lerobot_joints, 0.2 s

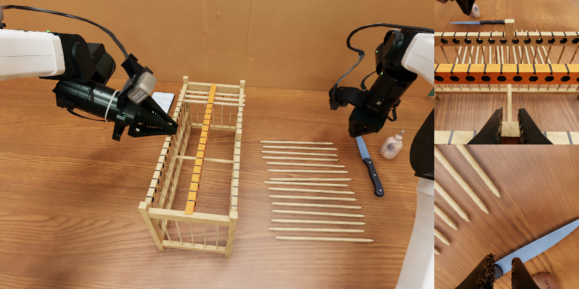R joints -12 136 122 -68 0 -71, 484 -362 79, 14 -3 -99, 84 -53 13, 14. L joints -3 110 83 -62 66 89, 352 79 187, -3 -91 -40, -100 4 0, 12. Camera 23 -31 523, 66 3 -75, 7 -100 2
{"right_j1.pos": -12.2, "right_j2.pos": 136.4, "right_j3.pos": 121.9, "right_j4.pos": -67.6, "right_j5.pos": 0.5, "right_j6.pos": -70.7, "right_grip.pos": 15, "left_j1.pos": -2.7, "left_j2.pos": 110.1, "left_j3.pos": 83.0, "left_j4.pos": -61.7, "left_j5.pos": 66.2, "left_j6.pos": 88.8, "left_grip.pos": 12}

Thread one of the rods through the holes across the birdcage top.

{"right_j1.pos": -10.0, "right_j2.pos": 139.6, "right_j3.pos": 127.7, "right_j4.pos": -70.4, "right_j5.pos": 0.8, "right_j6.pos": -83.2, "right_grip.pos": 15, "left_j1.pos": -2.7, "left_j2.pos": 111.5, "left_j3.pos": 83.9, "left_j4.pos": -63.3, "left_j5.pos": 65.3, "left_j6.pos": 89.9, "left_grip.pos": 0}
